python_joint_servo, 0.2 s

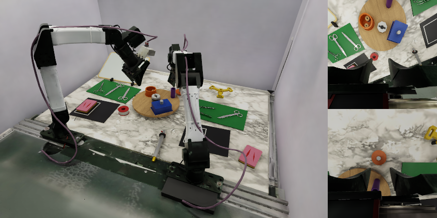R joints 27 138 120 -38 17 24, 530 -75 74, 61 -2 -79, -4 -100 -1, 65. L joints -41 94 87 -54 -7 -10, 298 74 194, 45 -22 -87, -47 -88 -2, 55. Camera -473 -370 673, 75 29 -59, 37 -93 0
right.servo_j([0.476, 2.403, 2.096, -0.660, 0.303, 0.417])
right.gripper.move(0.065)
left.servo_j([-0.710, 1.633, 1.519, -0.941, -0.123, -0.170])
left.gripper.move(0.055)

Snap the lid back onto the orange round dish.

right.servo_j([0.486, 2.432, 2.112, -0.606, 0.323, 0.405])
right.gripper.move(0.066)
left.servo_j([-0.710, 1.642, 1.522, -0.943, -0.120, -0.172])
